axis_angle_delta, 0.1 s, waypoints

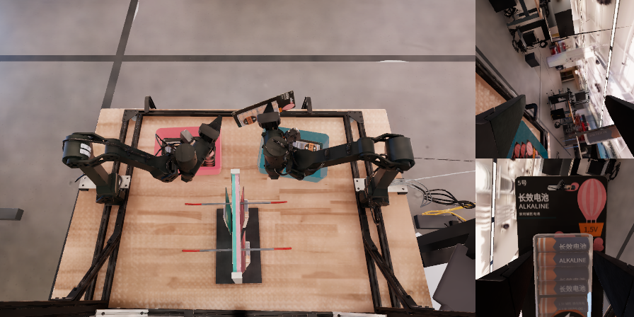R 202 -92 273, 100 2 0, 0 -24 -97, 56. L 192 81 210, 90 -44 -2, -10 -25 96, 79. Camera -312 -7 1026, 42 2 -91, 1 -100 -1

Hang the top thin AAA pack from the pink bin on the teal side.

right position: -1.3 -0.6 -0.1; rotation: -0.69 0.03 0.72 2.4; gripper: 1.5
left position: -0.1 0.3 -0.4; rotation: 0.87 -0.09 -0.48 6.3; gripper: 8.0
